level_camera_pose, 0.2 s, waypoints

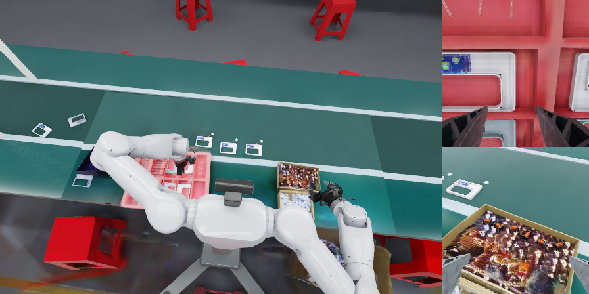R 479 1087 359, -21 59 78, 96 -1 27, 82. L -184 1196 479, -2 100 -2, -5 -2 -100, 40. Camera 1266, 2 89 46, 100 -2 0
R620772340479559578596499527082 L454799370498600498495498400040

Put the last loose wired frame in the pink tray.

L446779365499600498496498400060
